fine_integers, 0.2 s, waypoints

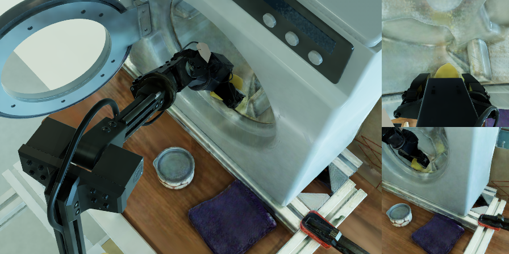R 362 120 133, 58 -3 -81, -6 -100 0, 50. Camera 27 -174 895, 29 32 -90, 75 -67 0
36176,12019,13312,29718,-937,9599,4990

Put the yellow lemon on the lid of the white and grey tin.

36656,11873,12729,29630,-914,9803,5044
